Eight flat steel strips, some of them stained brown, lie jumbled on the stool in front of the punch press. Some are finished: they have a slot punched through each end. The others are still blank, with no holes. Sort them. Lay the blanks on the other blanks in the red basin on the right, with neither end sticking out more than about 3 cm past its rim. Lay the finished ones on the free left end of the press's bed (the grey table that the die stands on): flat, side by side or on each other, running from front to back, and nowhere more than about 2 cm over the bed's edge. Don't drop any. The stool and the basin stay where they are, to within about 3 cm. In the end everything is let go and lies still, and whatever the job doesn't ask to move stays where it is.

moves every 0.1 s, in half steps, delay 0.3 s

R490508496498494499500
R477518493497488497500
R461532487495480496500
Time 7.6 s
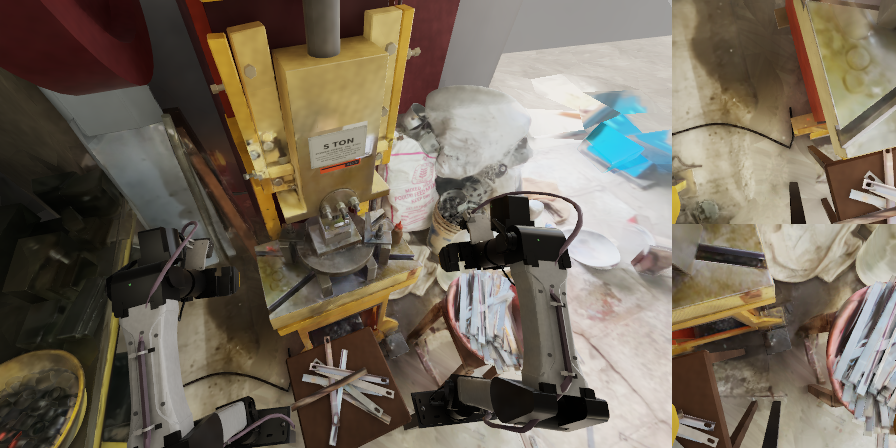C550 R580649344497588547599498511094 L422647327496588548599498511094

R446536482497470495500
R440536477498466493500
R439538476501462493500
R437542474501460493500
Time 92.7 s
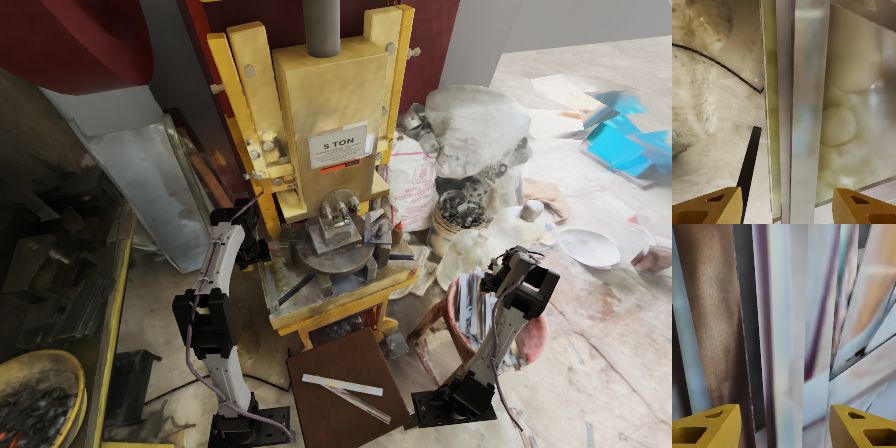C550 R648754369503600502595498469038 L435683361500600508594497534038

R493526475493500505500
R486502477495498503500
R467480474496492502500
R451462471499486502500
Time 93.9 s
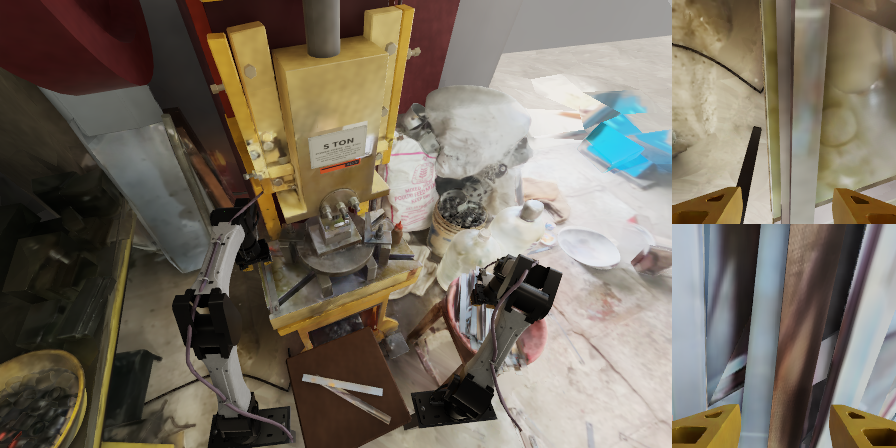C550 R635753357499600497598500481038 L435683361500600508594497534038

R417462473504470498500
R417466473503470497500
R416466472503472497500
R417468470504472498500
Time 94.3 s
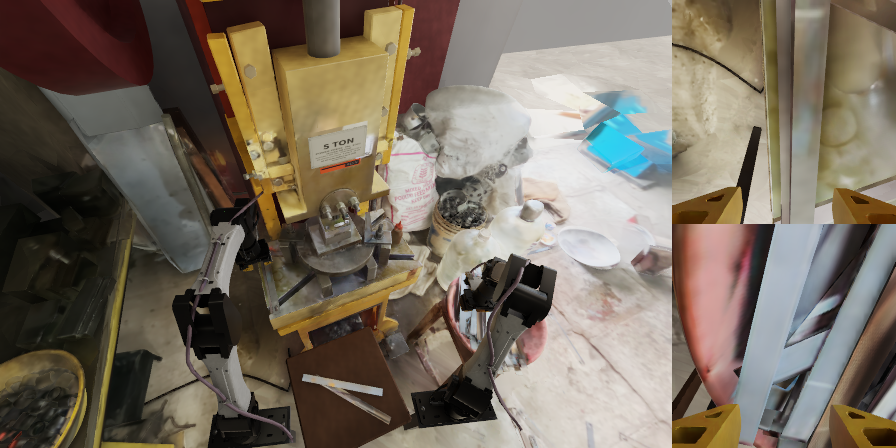C550 R623749351499600497600501495038 L435683361500600508594497534038

R419468469504472498500
R417472467504472498500
R417474470504472498500
R417474467504472498500
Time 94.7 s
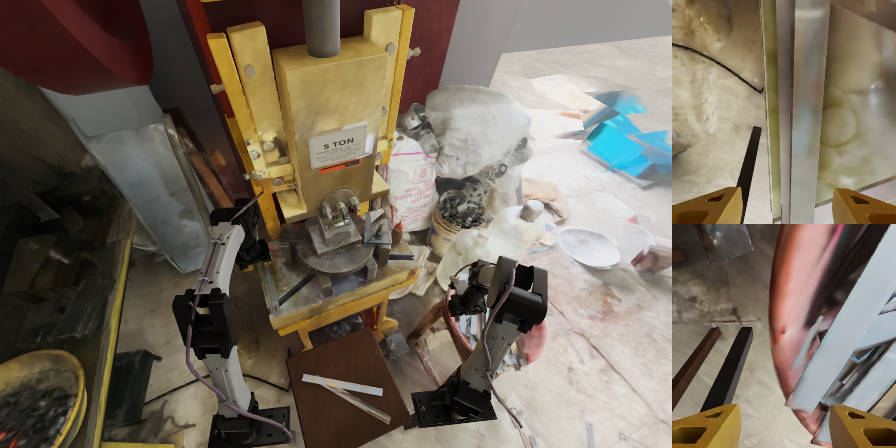C550 R608746345500600496599501512038 L435683361500600508594497534038

R418474466504472498500
R418476466504474498500
R420478464506474500500
R419480461506474500500
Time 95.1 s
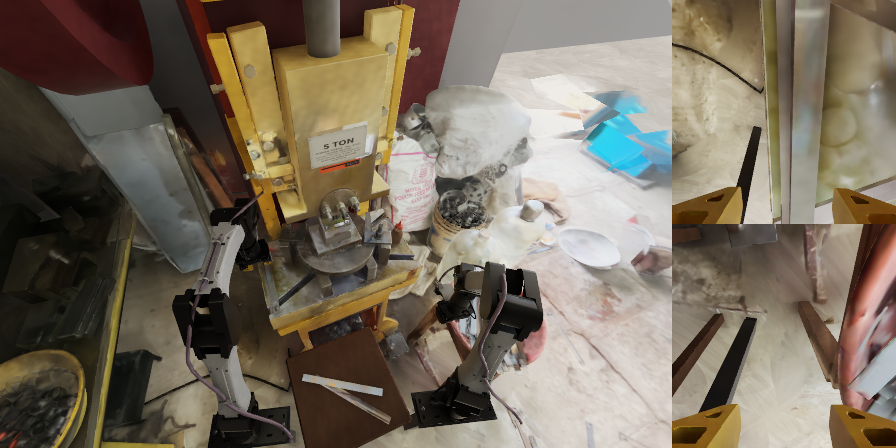C550 R595743339500600497596501527038 L435683361500600508594497534038

R419480461506476500500
R419482461506476500517
R419482459507478501517
R423482457507478501507
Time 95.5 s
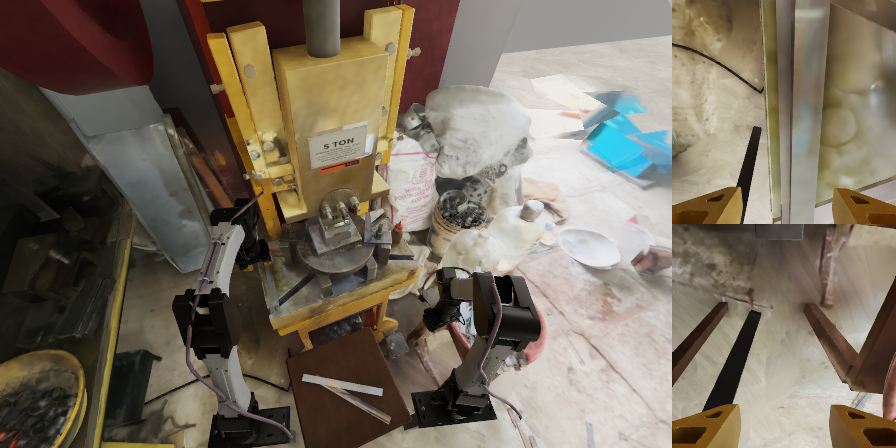C550 R582740334501600498590500543038 L435683361500600508594497534038

R425482455507478501500
R423484454509476502500
R425486453509478502500
R427486450510478504500
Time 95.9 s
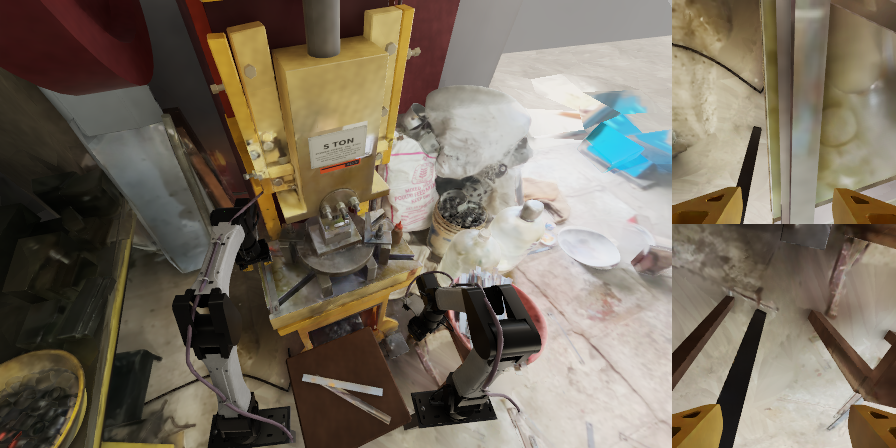C550 R569738328501600501582499557054 L435683361500600508594497534038

R428488448509478505500
R431488448509478505500
R433488446509476508500
R432488444509474511500
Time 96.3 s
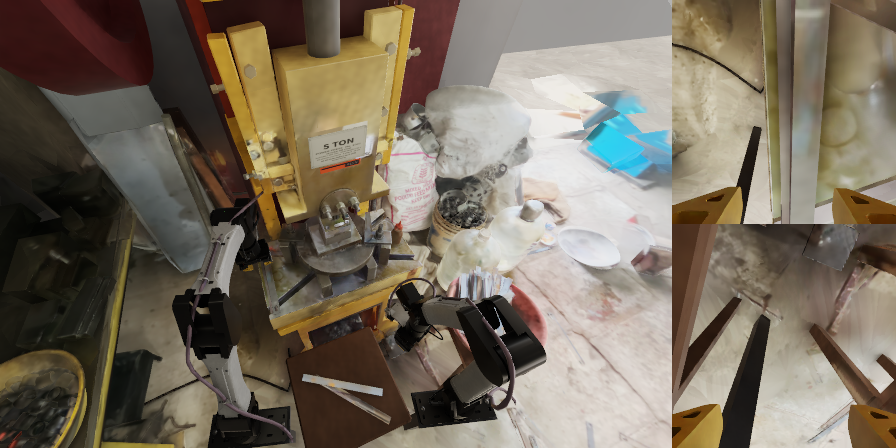C550 R556736321499600505571497570054 L435683361500600508594497534038

R440490445509476511500
R442492442508476512500
R443494437508474512500
R451494444506478511500
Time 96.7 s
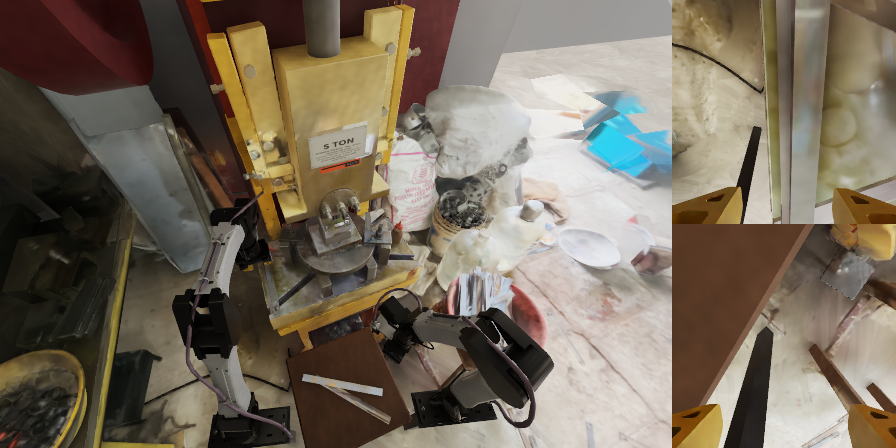C550 R543734314494599510558495581054 L435683361500600508594497534038

R453494441507476514500
R452496437507474517500
R468498448504482514500
R472502447504480514500
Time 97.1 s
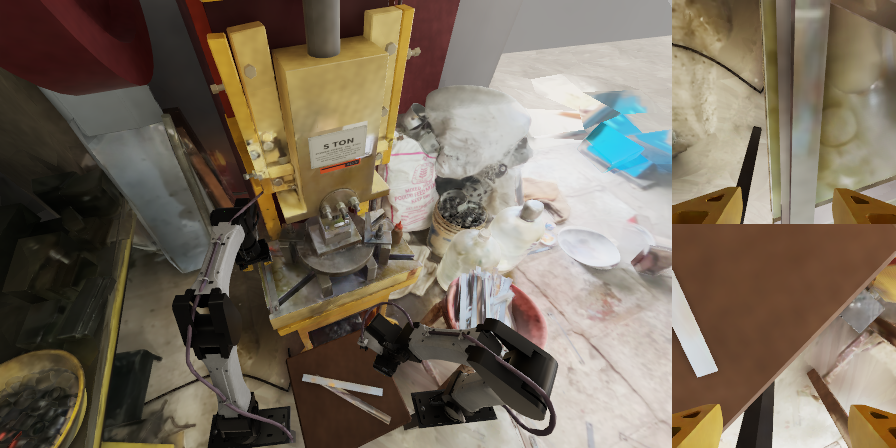C550 R533733306486598513543495590054 L435683361500600508594497534038

R466504438504476517500
R477502451502482513500
R484514454501484511500
R487522457502486513500
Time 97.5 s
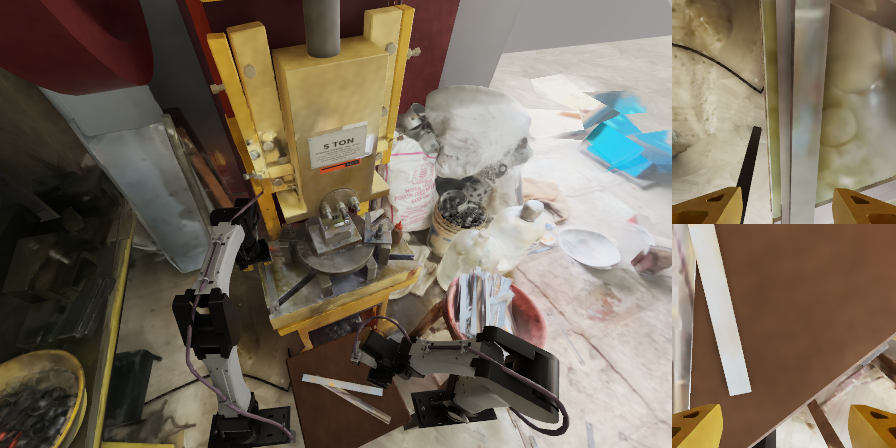C550 R525733298475596514530494595054 L435683361500600508594497534038

R493526457501486508500
R512538468494492492500
R517540480493498483500
R513536485493498483500
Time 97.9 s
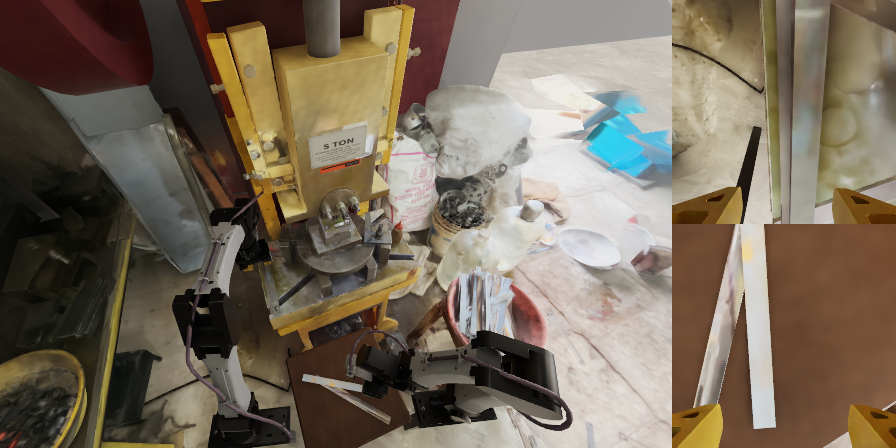C550 R519734292464592514520493598054 L435683361500600508594497534038

R498522490495498490500
R487508494
R487506497498500499500
R490508494498498496500
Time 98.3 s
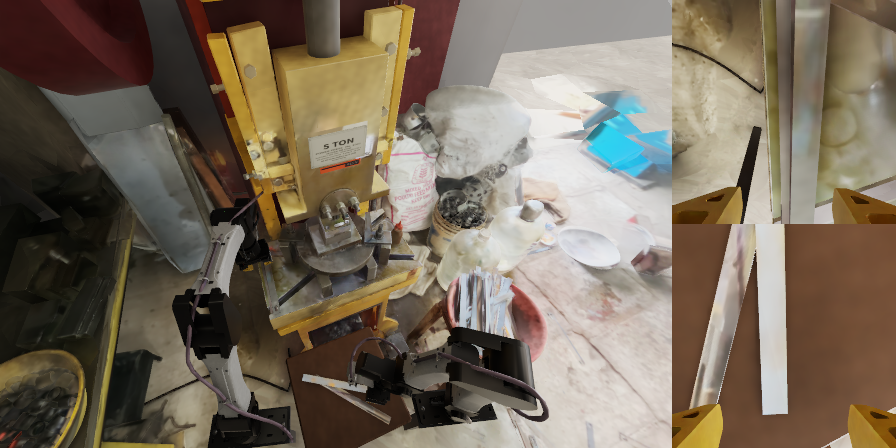C550 R522741290473596510517494598054 L435683361500600508594497534038

R490510494497498495500
R491512495497498495500
R494508495
R495504493
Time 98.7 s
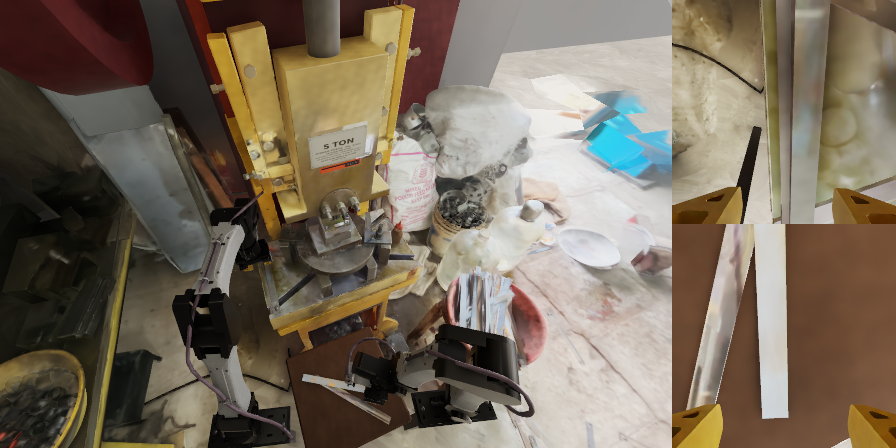C550 R522743290476597509517495598054 L435683361500600509594497534038

R495498493
R494496495
R494496495
R494496495
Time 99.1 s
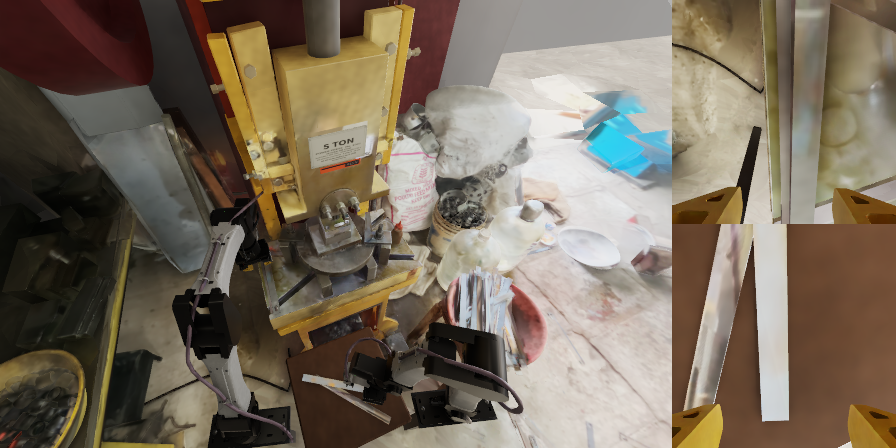C550 R522745290479597508517495598054 L435683361500600509594497534038

R494496495
R494496495
R495496496
R497498497
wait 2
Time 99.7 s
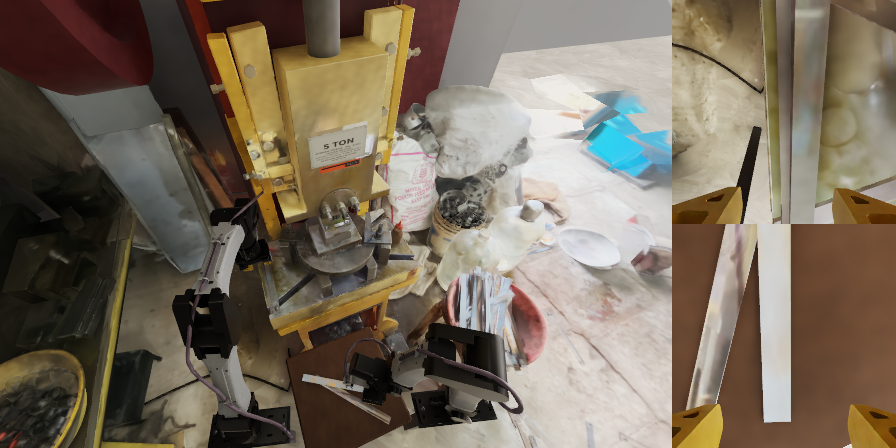C550 R521745289479597508516495599054 L435683361500600509594497534038

R500528497496502489492
R502556494494502476492
R508580494491502468500
R514584493492502467500
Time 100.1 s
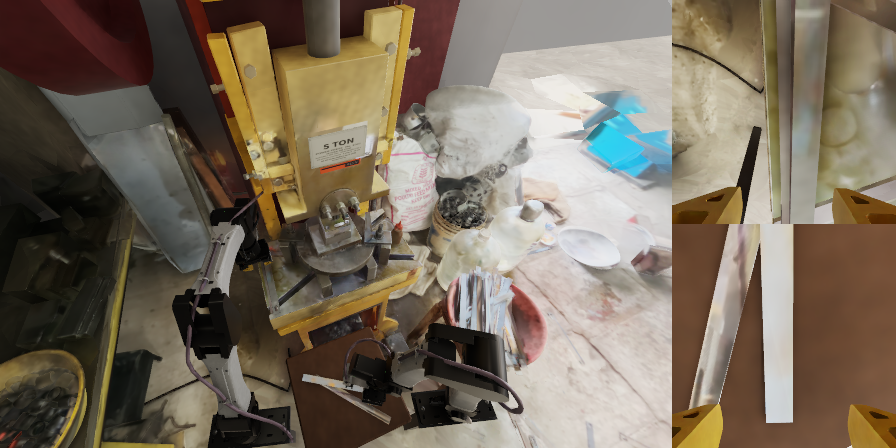C550 R521745289479597508516496599052 L435683361500600509594497534038

R511566496495502475500
R513550498497500482500
R514530499499500489500
R517518499499500492500
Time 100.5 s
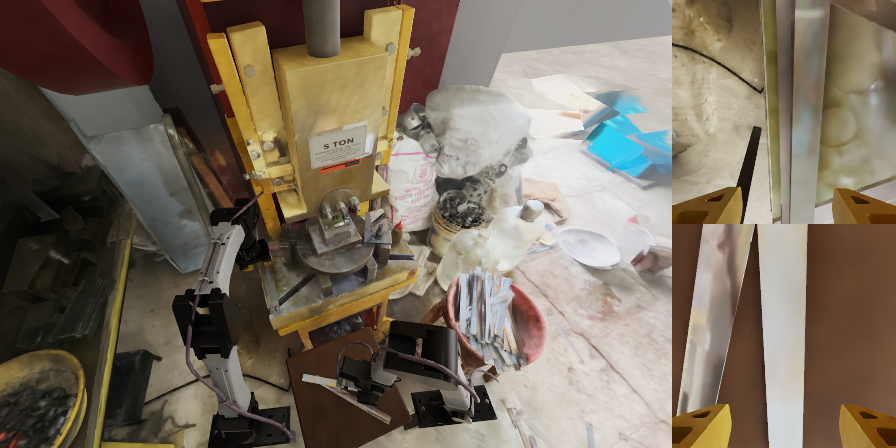C550 R520756288493600503516498599046 L435683361500600509594497534038

R516512500500500494500
R513510501
R513514501501500493500
R513518501499500492500
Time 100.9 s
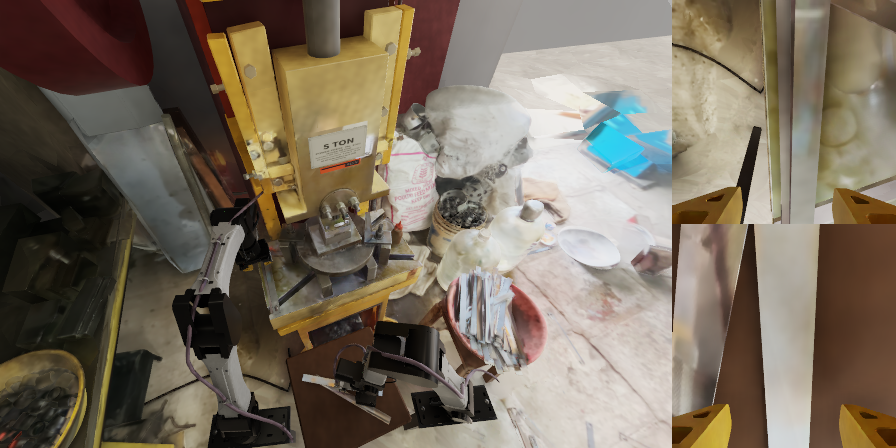C550 R520760288497600502516499599046 L435683361500600509594497534038

R513520501499500492500
R513520501499500492500
R514520499499500492500
R513518501499500492500
R511514499
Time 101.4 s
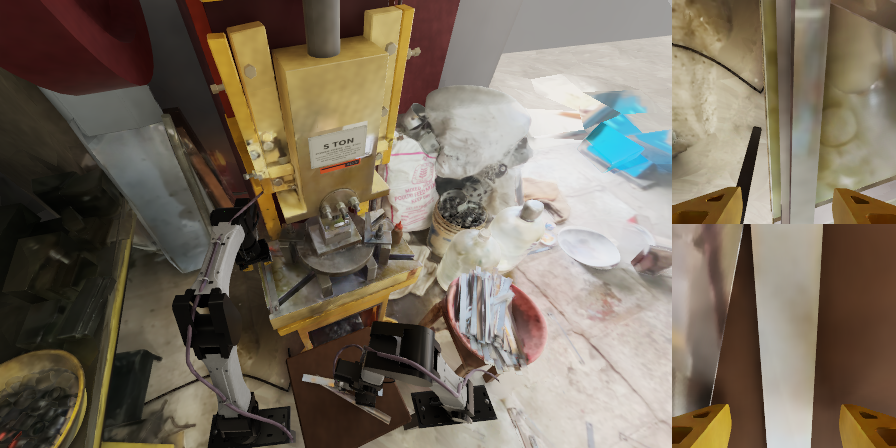C550 R520762288499600501516499599046 L435683361500600509594497534038

R511512499
R511512499501500496460
R511512499501500496460
R514512496498500496478
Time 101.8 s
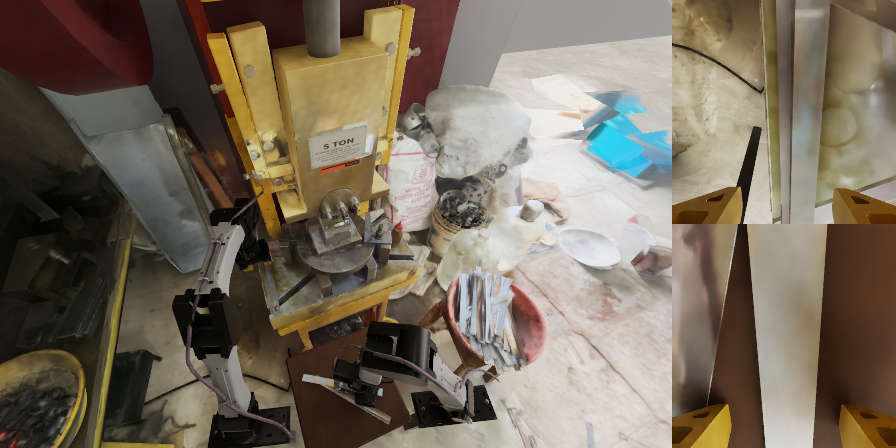C550 R520763288501600501516499599046 L435683361500600509594497534038

R514512496498500496481
R514512496498500496481
R514512496498500496481
R514500496
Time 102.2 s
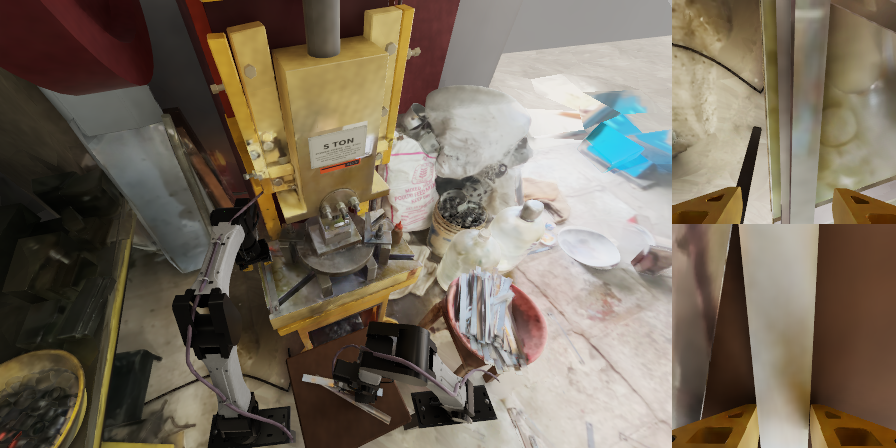C550 R520763288501600502516498599021 L435683361500600509594497534038

R514488496
R513464498
R510440498
R499416502
R492404503501500508490
R492410503502500510490
R492422503504500511490
R495450503503500508490
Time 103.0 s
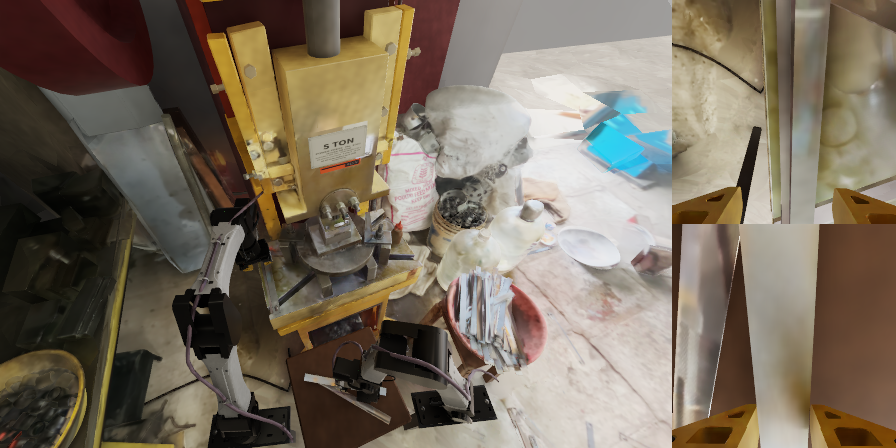C550 R522756288505600501516498599021 L435683361500600509594497534038

R495474503502500507490
R497488503
R499490502
R499490502
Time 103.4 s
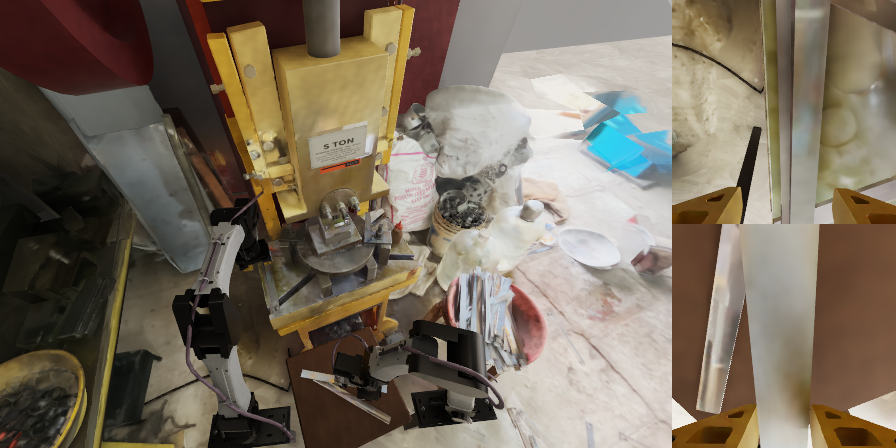C550 R521743288502600502516498599021 L435683361500600509594497534038

R499490502
R499492502
R500496500
hold
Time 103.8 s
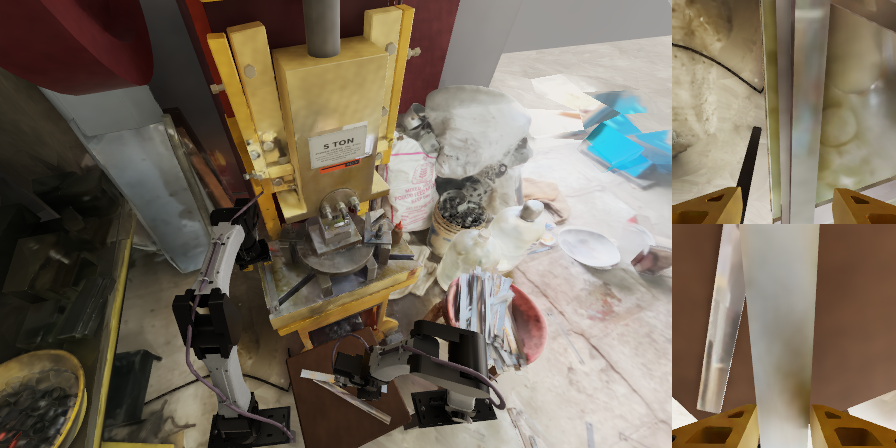C550 R521743288501600502516498599021 L435683361500600509594497534038

R506500500
R506500500
R506500500
R506502500
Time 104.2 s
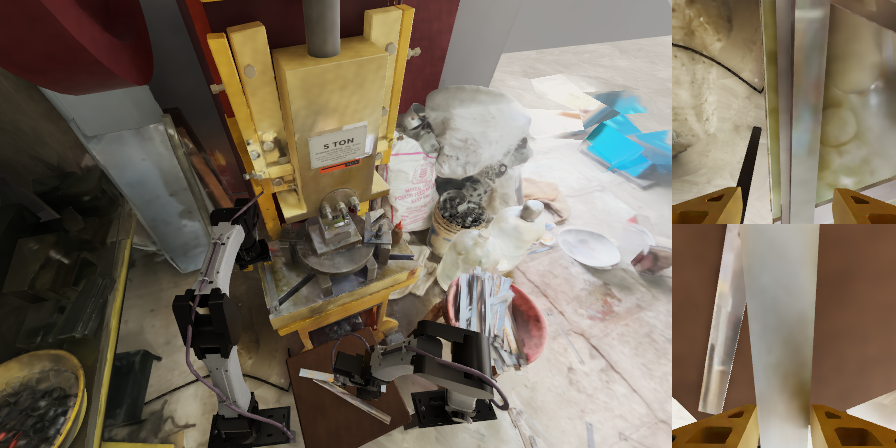C550 R520742288500600502516498599021 L435683361500600509594497534038

R506502500
R503502500
hold
hold
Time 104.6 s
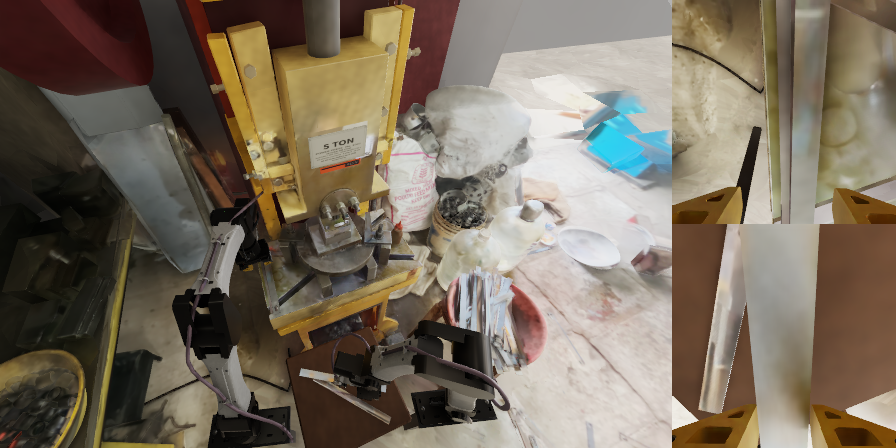C550 R521742288500600502516498599021 L435683361500600509594497534038

R516500512500506497490
R528498522498510496490
R548494536497516495490
R557490547497520495490
R567490545497522495490
R569490542497522495490
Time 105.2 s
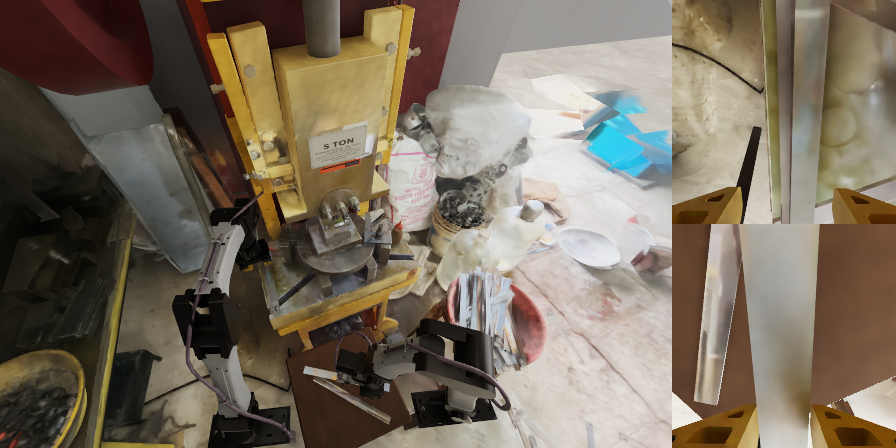C550 R524742290502600501520498598021 L435683361500600509594497534038

R566492537497520495490
R569494531494522495490
R574494528494524495490
R571496522494522495490
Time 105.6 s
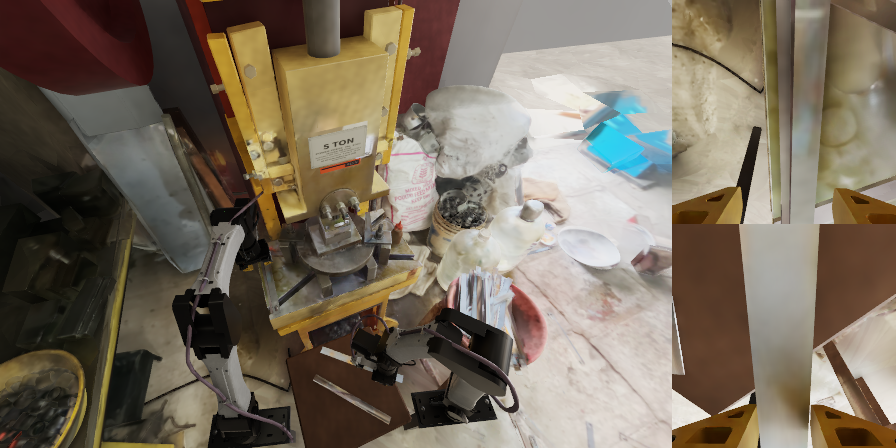C550 R536740297506600498535499594021 L435683361500600509594497534038

R569496518494524498490
R575498515494526498490
R581498510493528499490
R583498509493528502490
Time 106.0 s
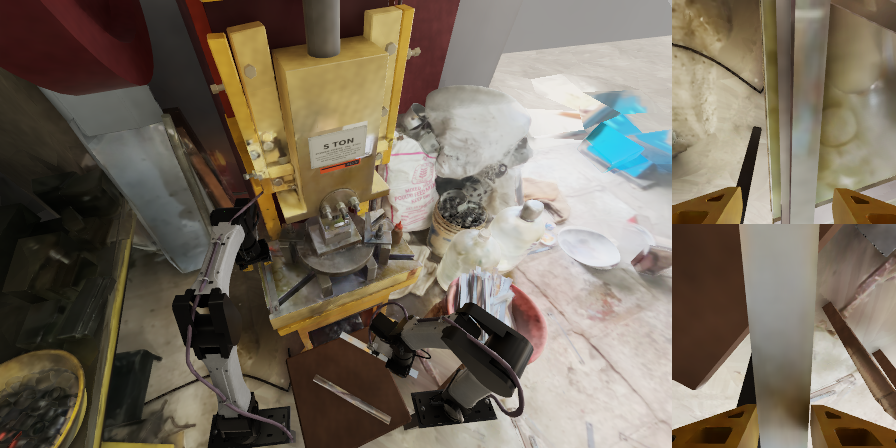C550 R549739301509599493551501586021 L435683361500600509594497534038

R581500507495528503490
R580502506496528505490
R581504504496528505490
R581504507496526507490
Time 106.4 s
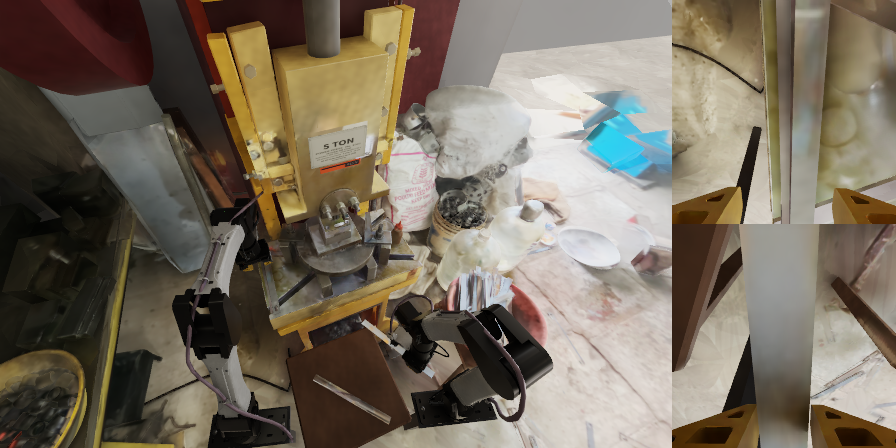C550 R563739303507599488568504573021 L435683361500600509594497534038

R581504510499524507490
R580506514500524506490
R579508522502522504490
R582508534505522504490
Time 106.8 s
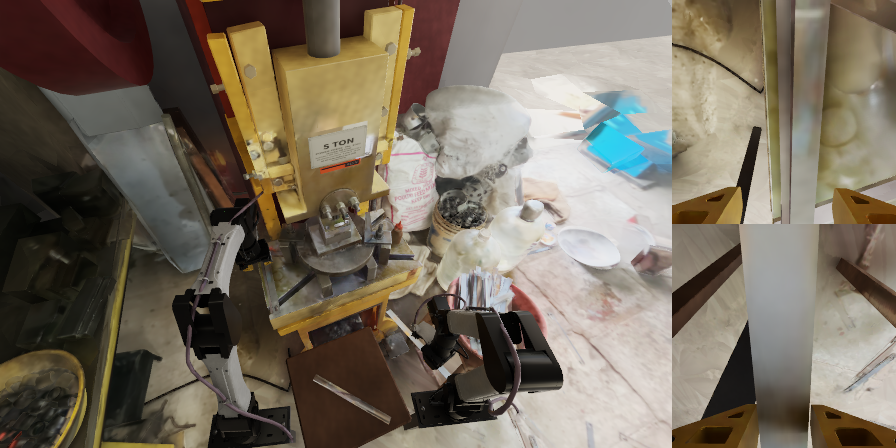C550 R577739304501599486584507554021 L435683361500600509594497534038

R585508545507524501490
R588510545508524499490
R584510544507524498490
R584512544505524497490
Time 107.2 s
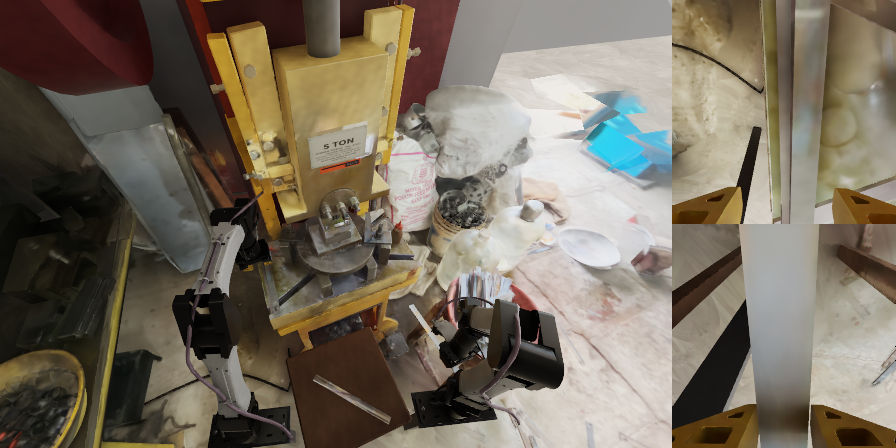C550 R590740305495599485592510537021 L435683361500600509594497534038

R584514547505526497490
R587516547507526495490
R585516548505528494490
R585518548505530494490
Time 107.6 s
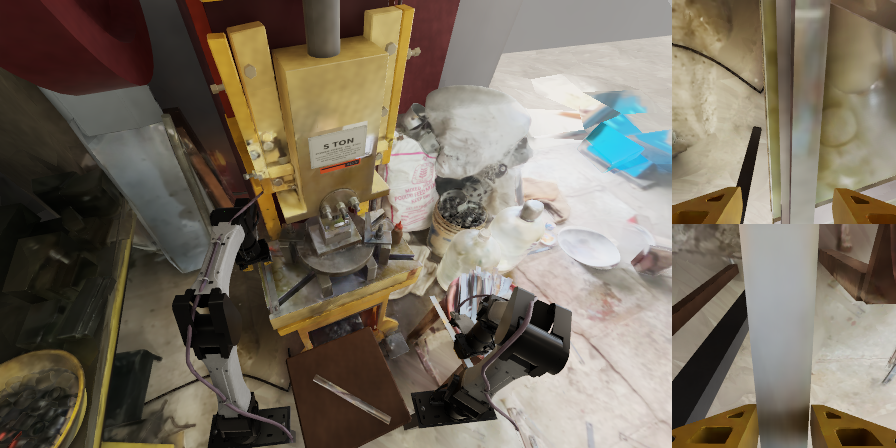C550 R601741310494599489597508524021 L435683361500600509594497534038

R585520548505532494490
R585522548505532494490
R584524550505532494490
R584526550504532493490
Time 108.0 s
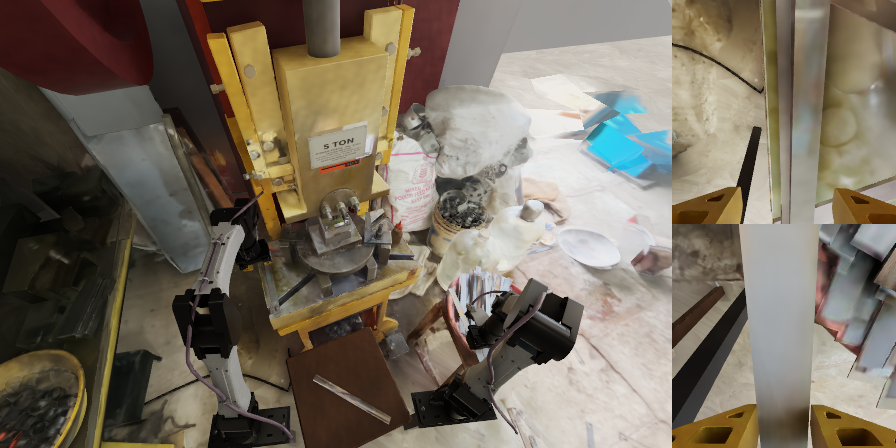C550 R615743318495600493600505508021 L435683361500600509594497534038

R583530548504532493490
R584534547504532495490
R572532539503530497490
R566536534503528497490
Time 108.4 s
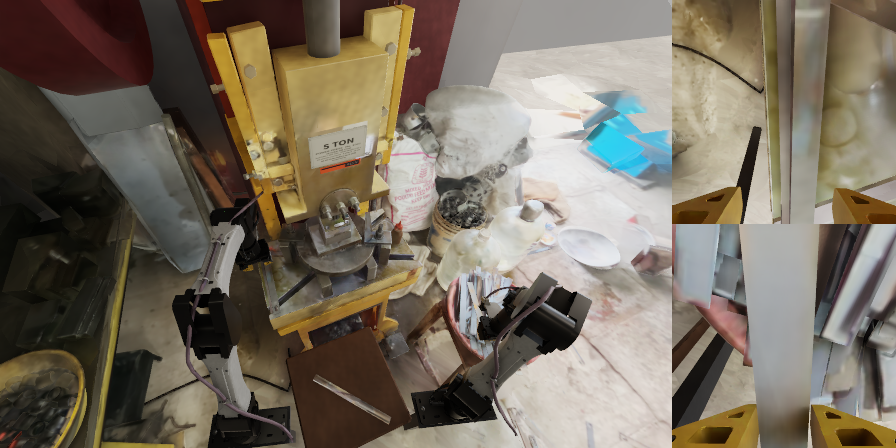C550 R628746325498600496600502493021 L435683361500600509594497534038

R560540534503526497490
R550542528501522498490
R543542521501518498490
R531538514501514498490
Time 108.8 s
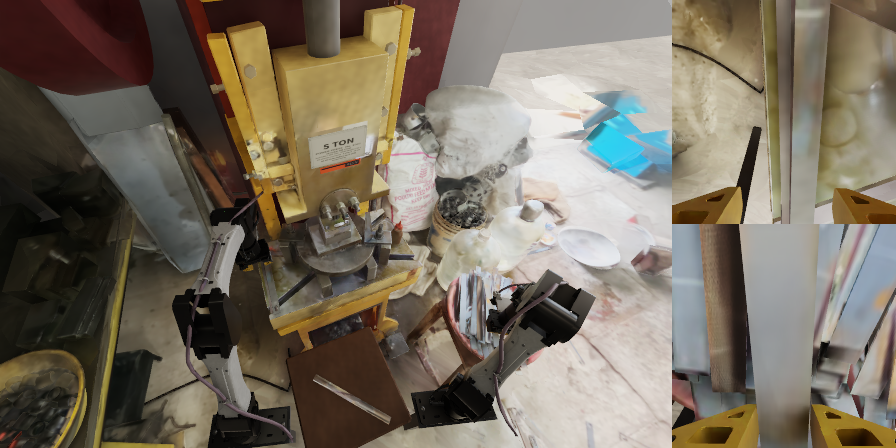C550 R639750332500600498598500479021 L435683361500600509594497534038

R525534511501510498490
R520530507501508498490
R520528507501506498490
R519522506501506498518
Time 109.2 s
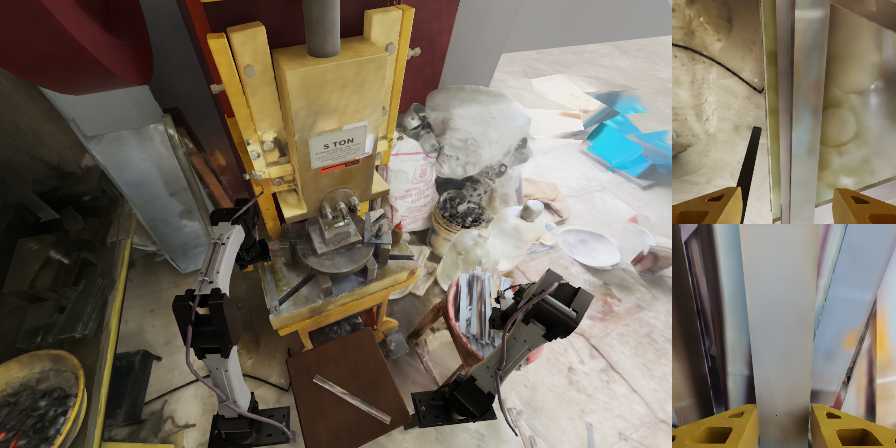C550 R643755334500600498596499472021 L435683361500600509594497534038

R516518506501504498518
R516514506501504498515
R514516505
R514516505
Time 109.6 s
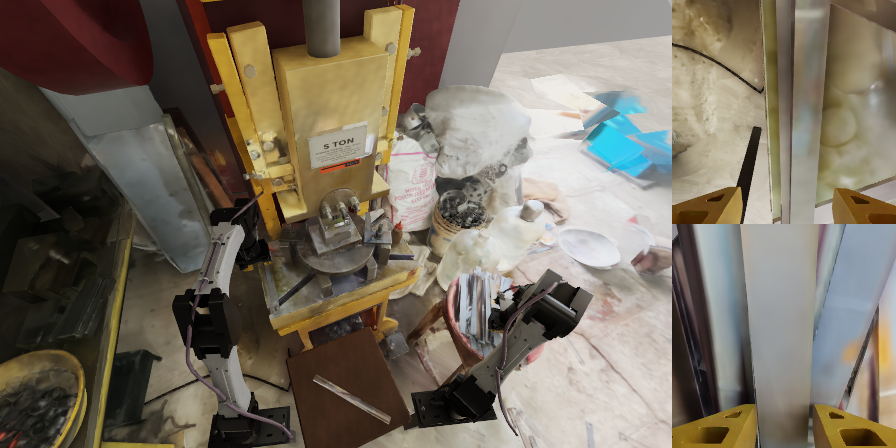C550 R644757335500600498596499471030 L435683361500600509594497534038

R513516503
R503502503
R493484502500500500500
R468468504500492500500
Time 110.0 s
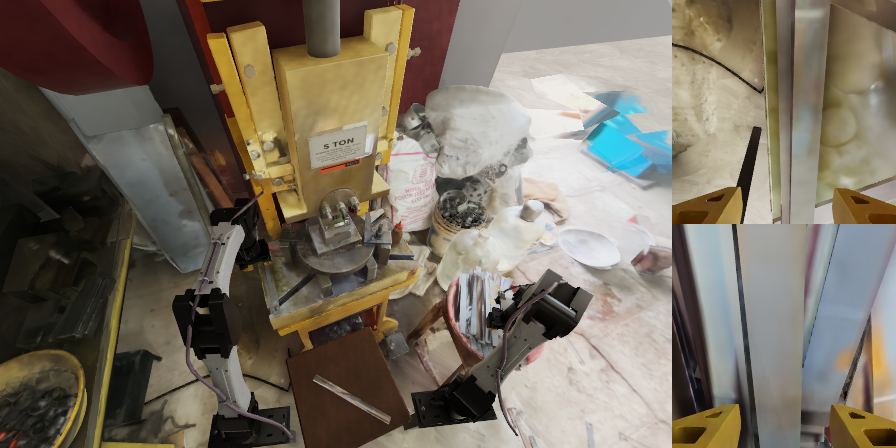C550 R645758335501600499596499471038 L435683361500600509594497534038

R445456505500486500500
R424448505501480498500
R413448512503476497500
R424458508501480498500
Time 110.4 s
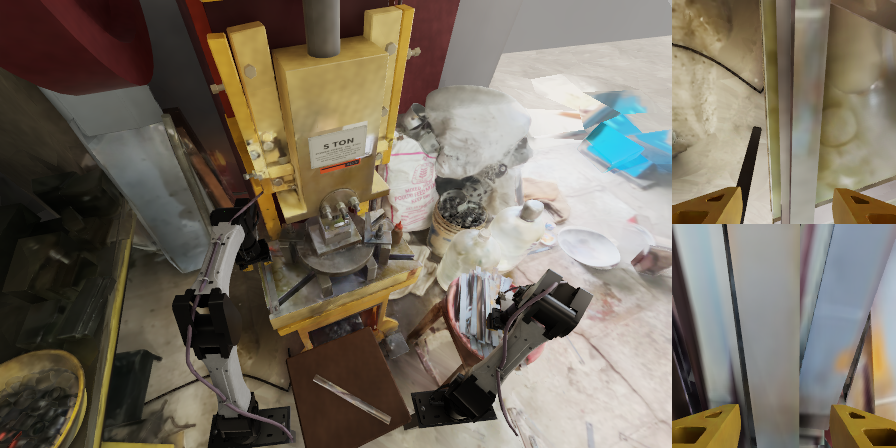C550 R644758335500600498595499470038 L435683361500600509594497534038

R425466506501480498500
R422468504503478497500
R412468503503476497500
R410470503503476497500
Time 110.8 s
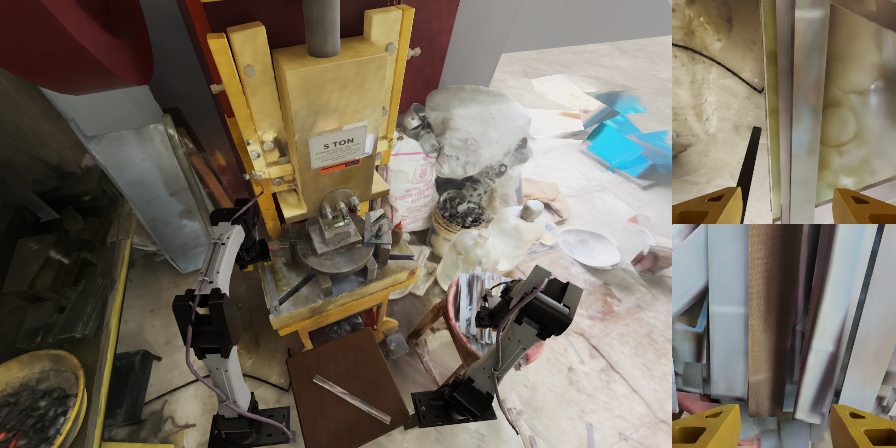C550 R631752335500600497598500480038 L435683361500600509594497534038

R411472502504478498500
R412474497504478498500
R412476495504478498500
R409476495505478497500
